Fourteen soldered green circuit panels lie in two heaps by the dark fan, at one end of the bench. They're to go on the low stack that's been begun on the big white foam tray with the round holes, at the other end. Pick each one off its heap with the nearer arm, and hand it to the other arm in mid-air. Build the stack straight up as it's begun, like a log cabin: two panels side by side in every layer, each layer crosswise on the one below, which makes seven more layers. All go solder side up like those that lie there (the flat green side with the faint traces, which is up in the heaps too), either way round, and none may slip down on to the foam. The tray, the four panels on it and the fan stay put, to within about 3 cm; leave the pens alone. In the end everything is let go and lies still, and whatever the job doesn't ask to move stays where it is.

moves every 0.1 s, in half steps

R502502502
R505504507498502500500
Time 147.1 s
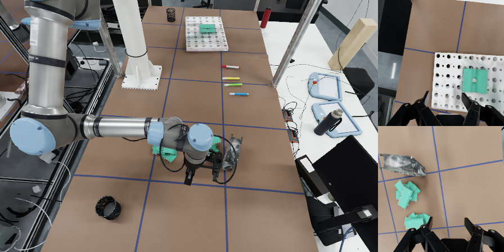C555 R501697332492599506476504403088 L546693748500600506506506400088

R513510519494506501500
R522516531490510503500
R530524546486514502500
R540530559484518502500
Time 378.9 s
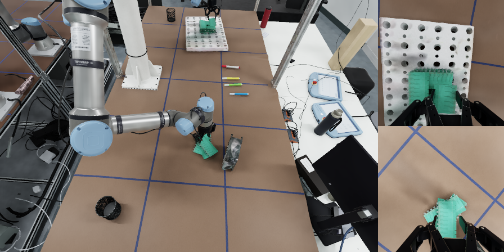C555 R522738397504600502583495556065 L555722707507599491600493504060

R492518517 L499512524
R494518513 L499514520
R496518513 L498514518502500500490
R495518511 L498514516
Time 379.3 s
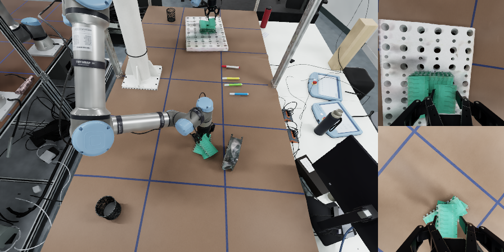C555 R521740398504600502583496556065 L554723709507599491600493504060

R495518511 L498514516
R497516508 L500514514
R497514508 L500514512
R497514508 L499512510
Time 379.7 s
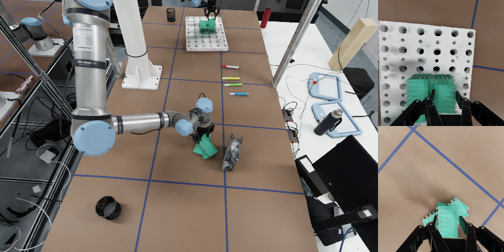C555 R520742399504600502583496556065 L554725711507599491600493504060

R497512508 L499512510
R497512508 L499510508
R499510508 L499508506
R499510506 L499508506
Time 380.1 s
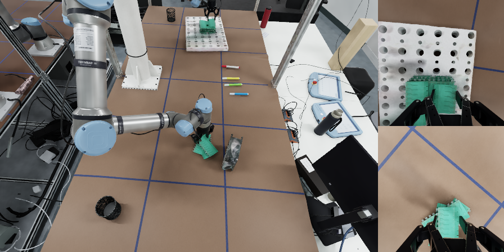C555 R520743399504600502583496556065 L554726712507599492600493504060

R499508506 L501508504
R499508506 L501508504
R499508506 L500508502
R499508506 L500508500
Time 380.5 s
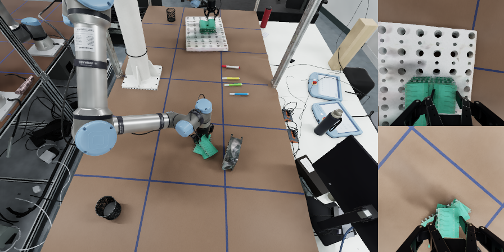C555 R520744399504600502583496556065 L554727713507599492600493504060

R501508504 L502508498
R501508504 L502508498
R501508504 L502508498
R501508504 L502508498
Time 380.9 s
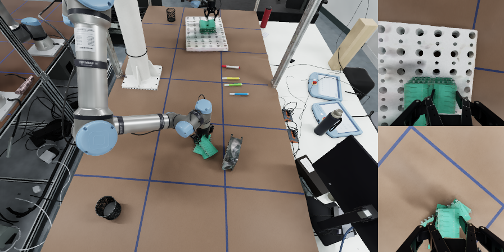C555 R520745399504600502583496556065 L554727713507599492600493504060

R501506504 L500506498
R499506504 L500506498
R499506504 L500506498
R499504504 L500504498
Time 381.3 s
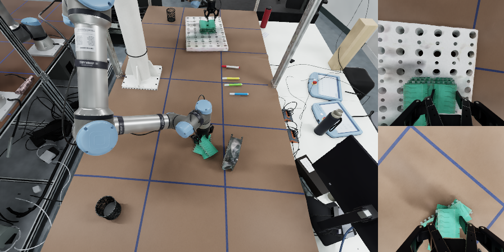C555 R520746399504600502583496556065 L554728713507599492600493504060

R501504504 L502504498
R501502504
R501502506
R501502504
R501500504
hold
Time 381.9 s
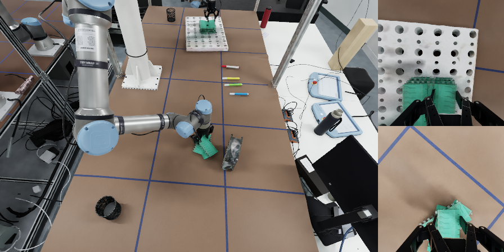C555 R520746400504600502583496556065 L555728713507599492600493504060

hold
hold
hold
L498500502502500500514
L498500502502500500511
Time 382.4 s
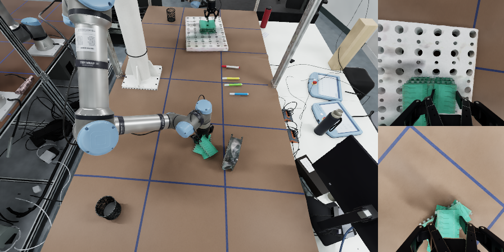C555 R520746400504600502583496556065 L555728713507599492600493504060

L498500500502500500511
L498500500500500502511
R500498500500500502493 L498500500500500502508
R500498500500500502493
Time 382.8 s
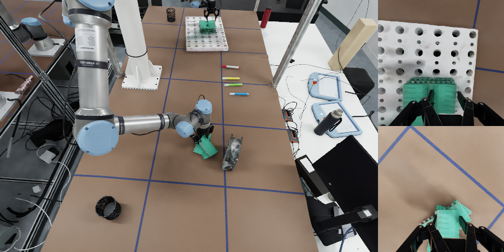C555 R520746400504600502583496556065 L554729713507599492600493504071

R500484500500500502493 L500484500
R500470500 L502470500
R501444520500490500466 L499444478500500498509
R501420538498480500467 L492422457500500498509
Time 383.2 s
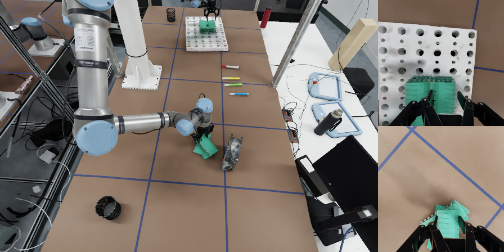C555 R520743401503600502582496557060 L554726712506599492600494504070

R501404568498462500467 L486410425500500498517
R500396593496450503490 L481404400500502498517
R501394613496440503490 L476404380502502498510
R500392625496434503490 L473406368502504498508
